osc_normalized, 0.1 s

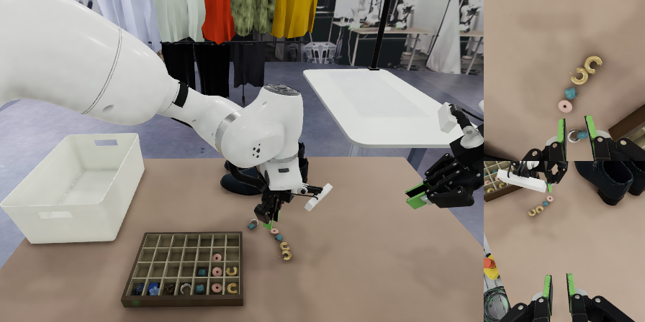R 310 -339 207, 22 53 -82, 92 -38 0, 22. L 392 -69 56, 0 0 -100, -83 56 0, 30. Camera -95 4 577, 82 0 -57, 0 -100 0

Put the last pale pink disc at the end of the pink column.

[0.000, 0.000, 0.000, 0.000, 0.000, 0.000, 0.51, 0.009, -0.011, -0.002, 0.004, -0.003, -0.011, 0.32]
